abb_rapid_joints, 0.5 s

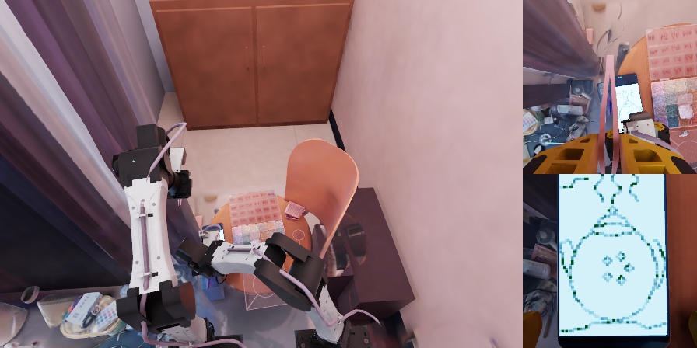R joints 61 115 72 -30 22 48, 259 161 26, 46 8 -88, 16 -99 0, 94. L joints 9 91 115 -87 5 8, 332 218 324, 44 0 -90, -1 -100 0, 12. Camera -111 17 894, 65 -3 -76, -6 -100 -2
T_ROB_R: MoveAbsJ [60.6,115.0,72.4,-29.5,21.9,48.0], vmax, fine, tool0;
T_ROB_R: g_MoveTo 94.0;
T_ROB_L: MoveAbsJ [9.0,91.4,114.7,-87.5,4.6,8.3], vmax, fine, tool0;
T_ROB_L: g_MoveTo 12.3;

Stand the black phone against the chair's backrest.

T_ROB_R: MoveAbsJ [60.8,115.7,72.5,-29.6,21.9,48.1], vmax, fine, tool0;
T_ROB_L: g_MoveTo 8.8;
